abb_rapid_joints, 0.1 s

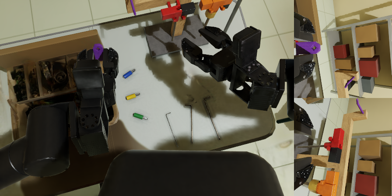R joints -81 -85 112 -145 -76 -3 -43, 437 -178 206, 87 30 -40, 32 -95 0, 46. L joints -37 52 -56 -147 83 27 81, 431 92 238, 90 -10 -42, -14 -99 -6, 26. Camera 156 24 780, 23 -5 -97, -23 -97 0
T_ROB_R: MoveAbsJ [-81.2,-85.2,112.1,-144.6,-75.5,-2.9,-43.2], vmax, fine, tool0;
T_ROB_R: g_MoveTo 45.7;
T_ROB_L: MoveAbsJ [-37.2,52.2,-55.8,-147.4,82.8,26.6,81.3], vmax, fine, tool0;
T_ROB_L: g_MoveTo 26.0;

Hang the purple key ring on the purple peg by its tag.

T_ROB_R: g_MoveTo 45.9;
T_ROB_L: MoveAbsJ [-34.4,47.8,-55.8,-146.2,76.7,28.0,81.6], vmax, fine, tool0;
T_ROB_L: g_MoveTo 0.0;
